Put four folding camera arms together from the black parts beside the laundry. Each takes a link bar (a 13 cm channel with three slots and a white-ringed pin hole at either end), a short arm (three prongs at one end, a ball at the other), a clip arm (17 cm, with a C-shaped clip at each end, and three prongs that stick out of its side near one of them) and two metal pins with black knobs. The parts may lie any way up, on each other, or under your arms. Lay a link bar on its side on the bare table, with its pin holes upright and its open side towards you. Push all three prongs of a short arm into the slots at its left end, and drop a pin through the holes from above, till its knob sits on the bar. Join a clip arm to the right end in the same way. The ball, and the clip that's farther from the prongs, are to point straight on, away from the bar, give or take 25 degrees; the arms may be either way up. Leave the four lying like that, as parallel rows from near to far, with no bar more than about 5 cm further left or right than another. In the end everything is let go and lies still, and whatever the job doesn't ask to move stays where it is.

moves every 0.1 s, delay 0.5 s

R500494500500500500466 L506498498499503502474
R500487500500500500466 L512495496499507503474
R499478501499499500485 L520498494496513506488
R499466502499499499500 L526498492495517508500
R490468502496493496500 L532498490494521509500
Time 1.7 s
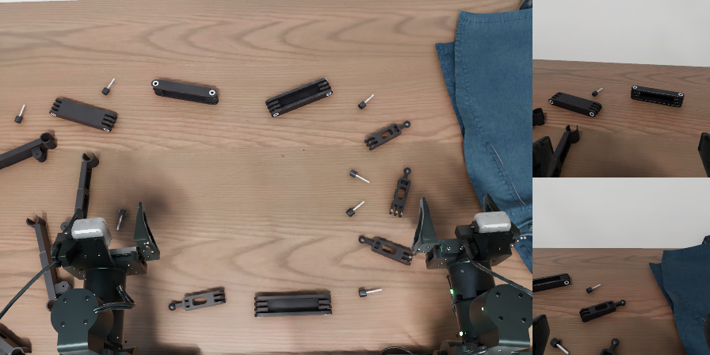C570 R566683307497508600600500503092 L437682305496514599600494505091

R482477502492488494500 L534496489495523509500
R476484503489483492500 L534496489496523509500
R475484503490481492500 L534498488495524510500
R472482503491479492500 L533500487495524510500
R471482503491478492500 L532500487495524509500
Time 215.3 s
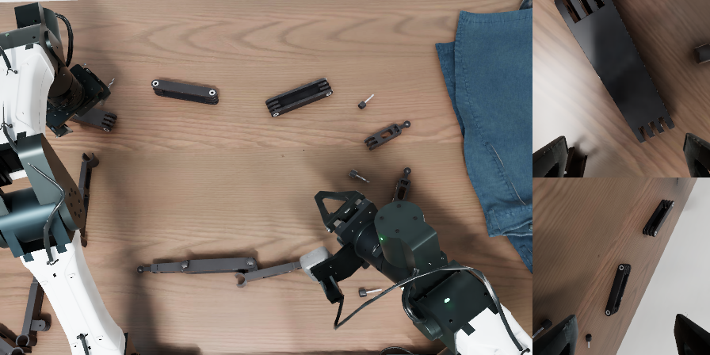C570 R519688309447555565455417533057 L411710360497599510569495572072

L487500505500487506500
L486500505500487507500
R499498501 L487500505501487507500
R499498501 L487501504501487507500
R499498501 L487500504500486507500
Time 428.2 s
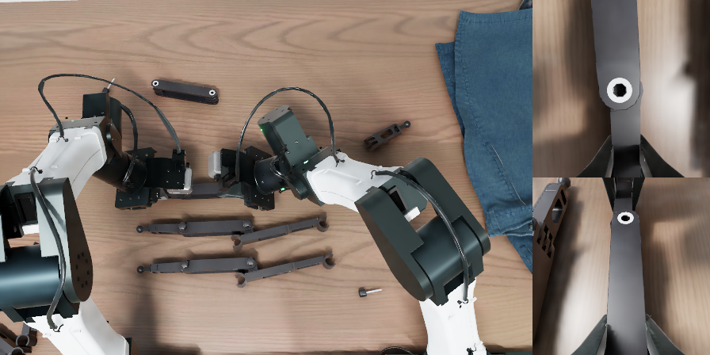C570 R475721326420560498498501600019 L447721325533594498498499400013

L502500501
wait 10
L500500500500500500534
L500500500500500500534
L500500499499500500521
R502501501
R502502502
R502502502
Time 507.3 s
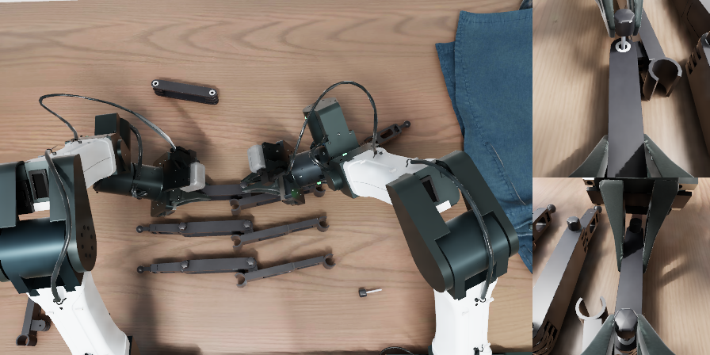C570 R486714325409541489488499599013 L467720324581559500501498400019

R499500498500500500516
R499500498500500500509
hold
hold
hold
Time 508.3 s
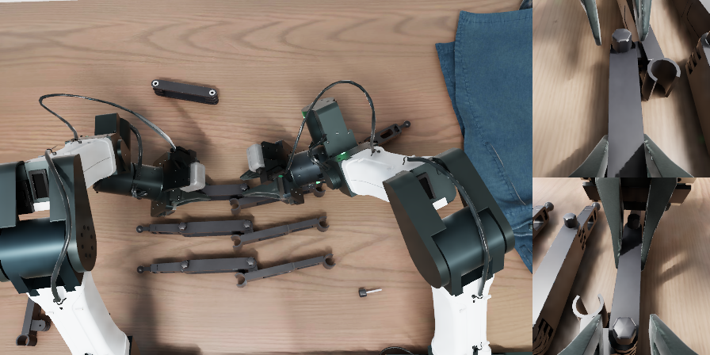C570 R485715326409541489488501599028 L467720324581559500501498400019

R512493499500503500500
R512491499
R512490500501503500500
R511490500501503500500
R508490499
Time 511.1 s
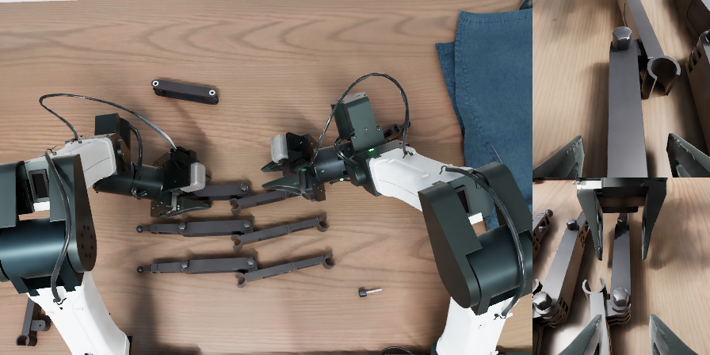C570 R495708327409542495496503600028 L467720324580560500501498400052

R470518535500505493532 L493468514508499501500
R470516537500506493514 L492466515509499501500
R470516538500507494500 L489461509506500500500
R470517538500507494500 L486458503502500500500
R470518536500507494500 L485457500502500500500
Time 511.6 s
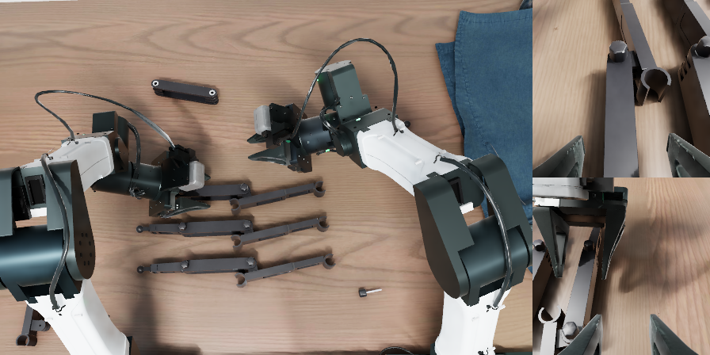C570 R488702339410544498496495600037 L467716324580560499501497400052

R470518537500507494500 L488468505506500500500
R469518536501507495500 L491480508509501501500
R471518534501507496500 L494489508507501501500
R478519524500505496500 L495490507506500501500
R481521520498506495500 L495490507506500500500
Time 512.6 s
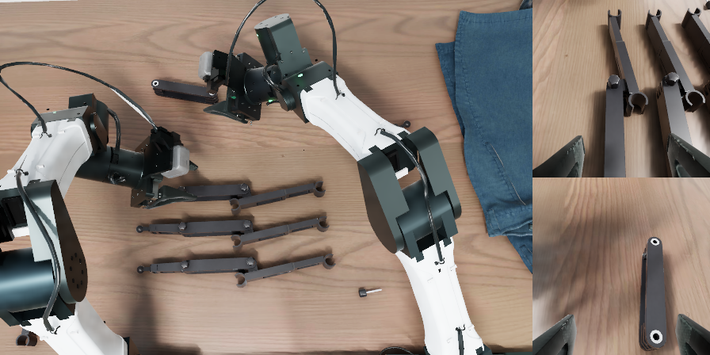C570 R470704367417554516511488599059 L464701323581559497501494400052

R487520508498503497500
R487520507498503497500
R487520506498502497500
R487521505498502498500
R489520503
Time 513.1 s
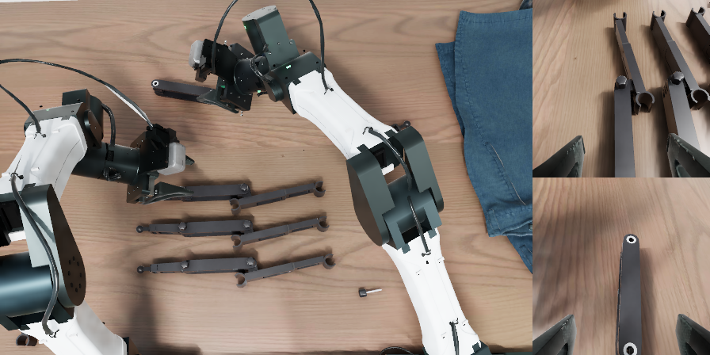C570 R468706373421557521517488598059 L463699324580559500500499400052

R490519500
R490518499
R490517499
R490517499
R489517498
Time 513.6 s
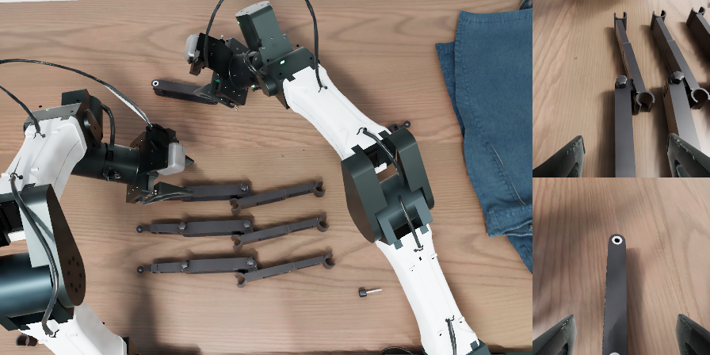C570 R466707376423559524520488597059 L463699324580559500501499400052

R491515498
R495509499
R498501501
R500496503
R500496502
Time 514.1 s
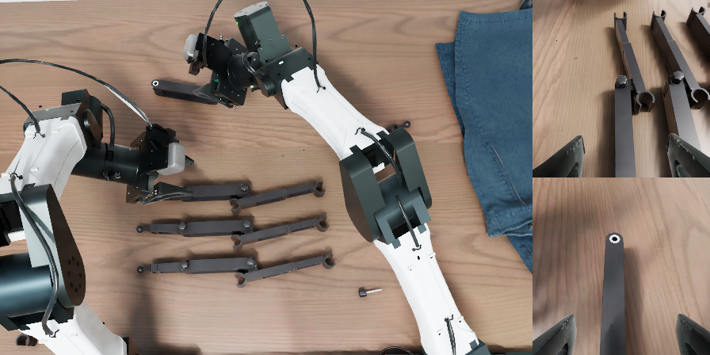C570 R466709377423559524521488597059 L463699324580559500501499400052

R501497502
hold
hold
R499505501
R496511501
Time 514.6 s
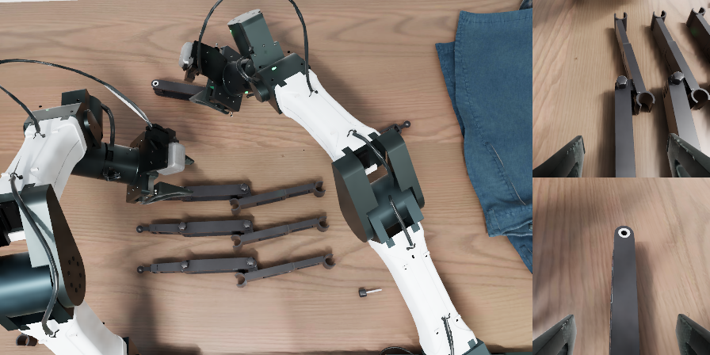C570 R464712376423560523520489597059 L463699324581559500501499400052

R494514502
R493518501
R492516500
R492513500
R492509499
R493509499
R493510499
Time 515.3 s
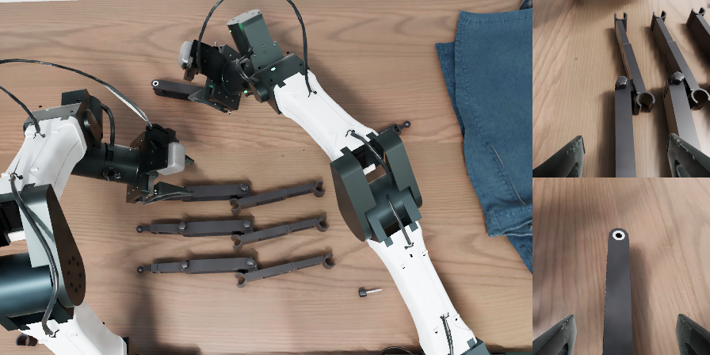C570 R463714377423559524521488597059 L463699324581559500501499400052

R493511500
R494509499
R496507498
R497504497
R497503497
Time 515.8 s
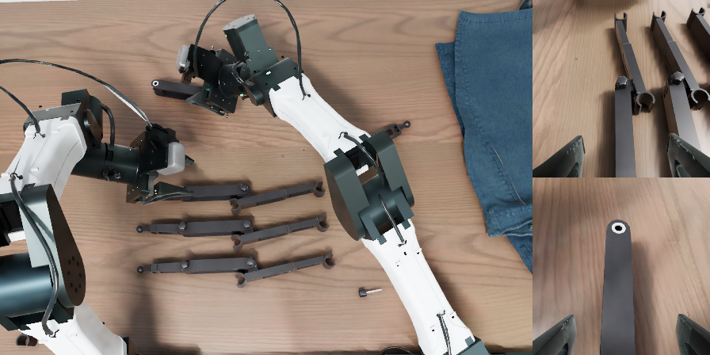C570 R461718378423560524521489597059 L463699324581559500501499400052

R497503497
R498503498500500500493
R500503499500500500493
R501503499500500500486
R501503499499500500486
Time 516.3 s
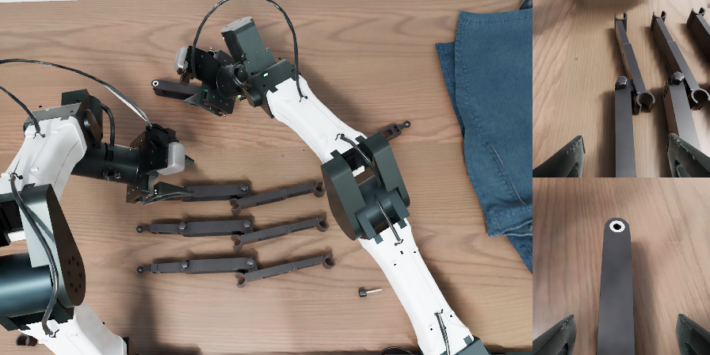C570 R460719378423560524521488597059 L463699324581559500501499400052

R502504499499500499486
R502504499499500499486
R501504499499500500486
R501504499499500500486
R501504499499500499486
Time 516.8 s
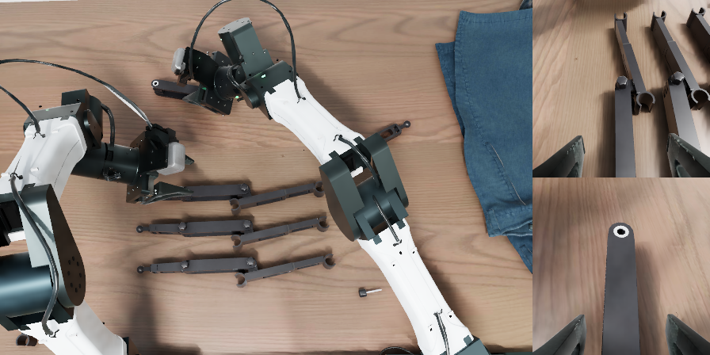C570 R459719378423559524521488597044 L463699324581559500501499400052

R501503499499500499488
R501503499500500500493
R501503499500500500493
R501503499499500499493
R502503498
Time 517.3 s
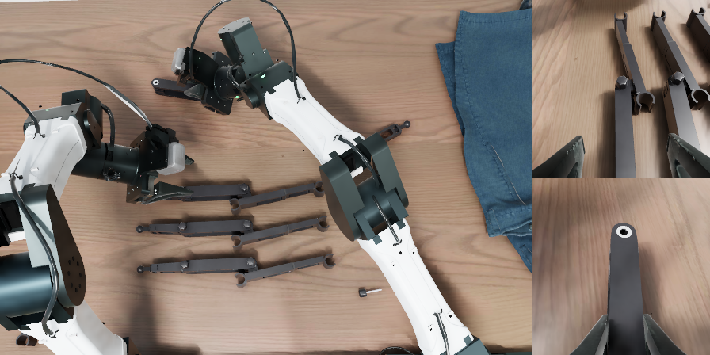C570 R459719378423559524521488597020 L463699324581559500501499400052

R501503498
R501502499
R501489500501500500490 L500496502
R500476503503500501490 L500492503501500500500
R500461503504500502490 L499488505502500501500
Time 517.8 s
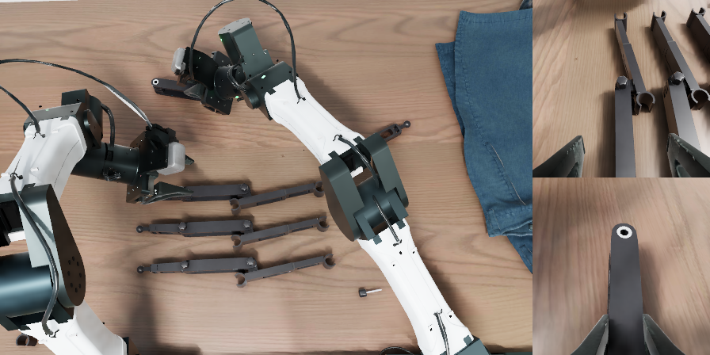C570 R459719378423559524521487597019 L463699324581559500501499400052

R501446503505501503490 L498486506
R500445505506500504490 L499487505
R507447494504499503490 L496490509501499501500
R514446484503498502490 L494491512499498501500
R520445475501497501490 L492492516
R518447472503494504490 L490496520495498501500
R515449470506491507490 L488501523493498502500
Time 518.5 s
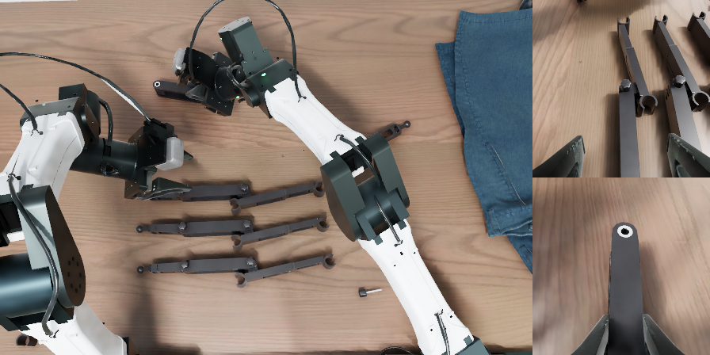C570 R460719377424561522520491597019 L463696325580559500501500400052

R514453470507489509490 L486505524492498503500
R513457470506488510490 L487505517490499503500
R513460470506488511490 L489506509488499503500
R512461469506488511490 L490507505487500503500
R507459480507490510490 L492508503490500503500
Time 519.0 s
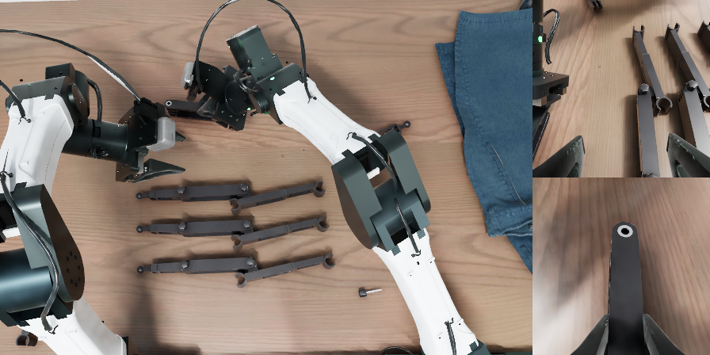C570 R467717364428568514518499598019 L460689332580560503503501400052

R500468490507491511490 L492509503491500503500
R498477496507492510490 L493509501490500503500
R498484496506493509490 L493509502490500503500
R498487498505494509490 L493510502490500503500
R498490499504495508490 L494510501491500503500
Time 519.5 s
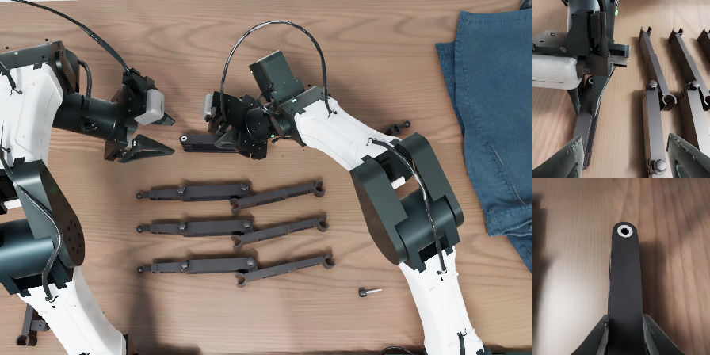C570 R474718348425567502507505600019 L456686338580560497504490401052

R499491500504496506490 L495511501492500502500
R499493502504497505490 L496511500494500502500
R498496503504498505490 L497512499495500502500
R498498504504498505490 L497512499495501502500
R498501504503498504490 L497512499495501502500
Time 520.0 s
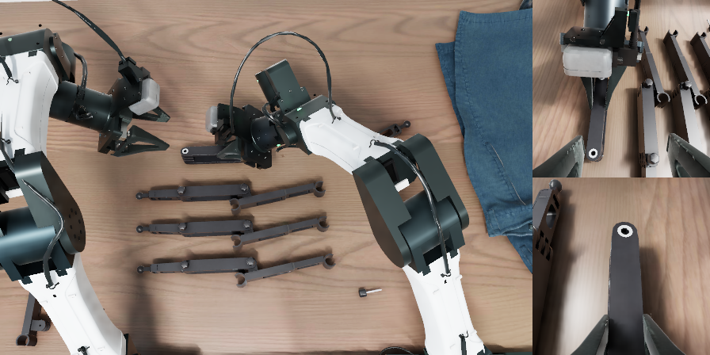C570 R475719344422563497500505600019 L454685339579561493505481402052

R499503505503498503490 L497512499496501502500
R499505504503499503490 L498510498497501501500
R499504504502499503490 L499505499
R501505503 L500503499
R501505502
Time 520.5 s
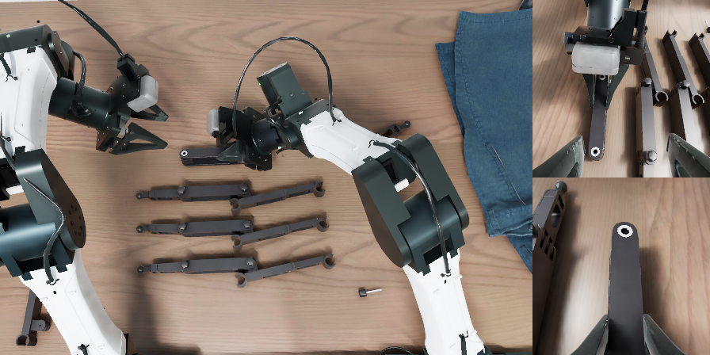C570 R474719344420560497498503600019 L454685339579561491506479402052

R501505502
R501505502
R501505502
R502505502
R502506502
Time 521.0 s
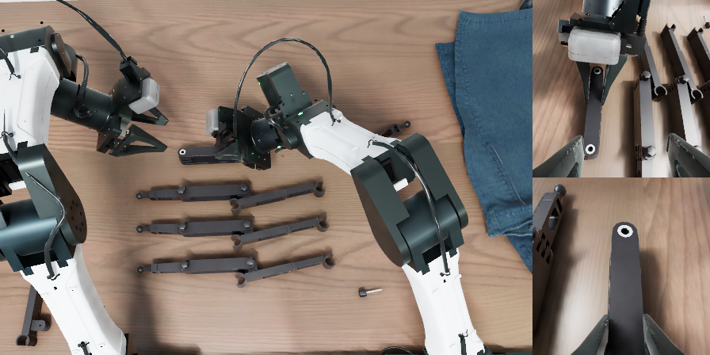C570 R473719344419559497497501600019 L453688339578562489505476403052

R502506502
R501506502
R502506502
R501506502
R501506502
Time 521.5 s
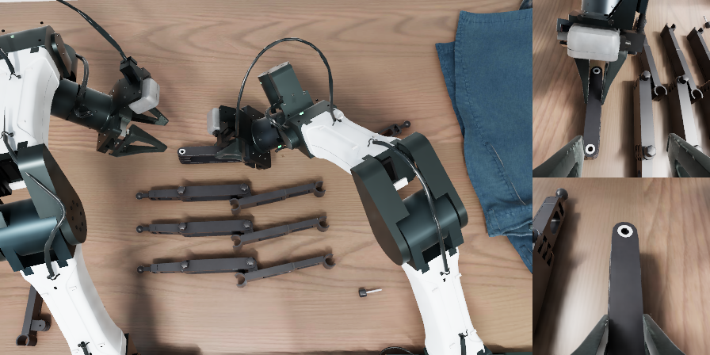C570 R473719344418557496496501600019 L453688339578562489505476403052

R501506502501501498534
R502506502501501498534
R501500502502501499520
R498485504504500501500
R497485503503500501500
R498485503503500501500
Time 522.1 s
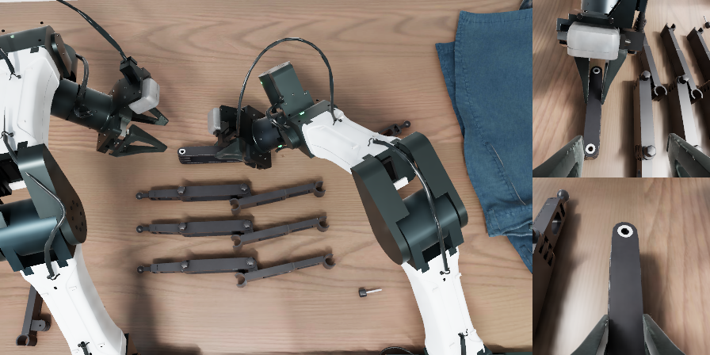C570 R473719344418557496496501600026 L453688339578562489505476403052

R498476505504500502500
R499468506505500502500
R499459506505500503500
R498451507506499505500
R500440509508499506500
R502431511509500506500
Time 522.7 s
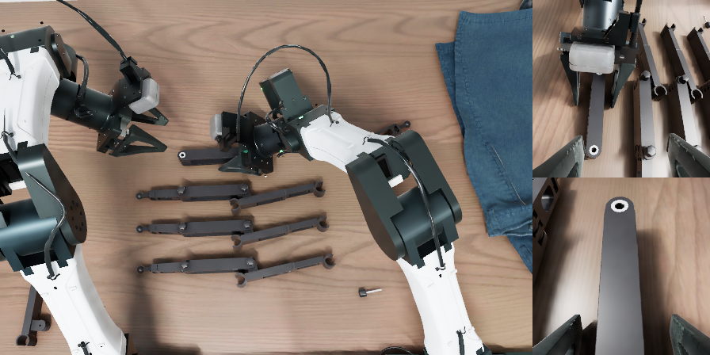C570 R474724344420559496496503600052 L453688339578562489505476403052

R513431509510501503510
R523436506510502499510
R532456507512502492505
R537476509514502487500
R539494510514500482500
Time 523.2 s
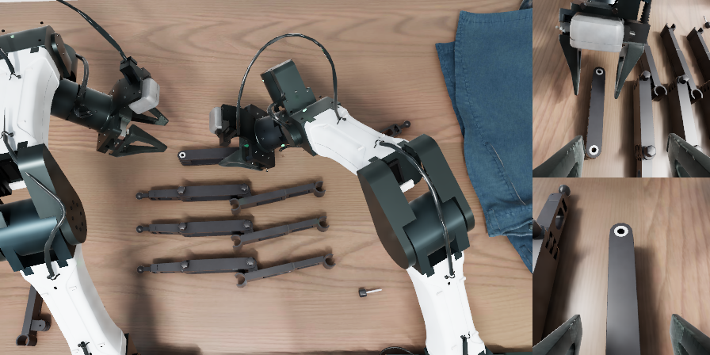C570 R476715344420560497497501600052 L453688339578562489505476403052

R541502509513499480500
R528499508511498486500
R528494510512497486500
R533493508511497484500
R539492510512496482500
